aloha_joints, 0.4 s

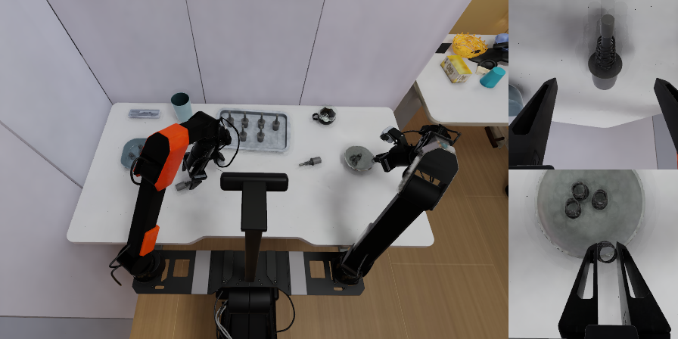R joints -36 107 -75 40 35 -67, 339 -448 81, 48 33 -81, 58 -81 2, 15. L joints -35 124 -101 83 17 27, 266 208 47, -15 42 -89, -90 -43 -5, 75. Camera -163 -8 873, 49 -1 -87, 1 -100 2
[-0.612, 2.160, -1.764, 1.448, 0.299, 0.470, 0.79, -0.626, 1.864, -1.304, 0.700, 0.618, -1.162, 0.16]

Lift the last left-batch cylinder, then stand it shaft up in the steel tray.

[-0.588, 2.182, -1.726, 1.437, 0.295, 0.480, 0.65, -0.592, 1.893, -1.330, 0.699, 0.615, -1.165, 0.00]
